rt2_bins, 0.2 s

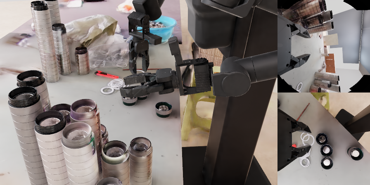R 202 -246 74, -3 5 -100, 78 62 1, 57. L 271 184 250, 97 -12 -20, -14 -98 -10, 76. Camera 255 939 695, -4 -85 -53, -100 4 1

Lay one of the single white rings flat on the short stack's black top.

0 133 145 140 137 130 120 146 127 121 121 136 125 128 76
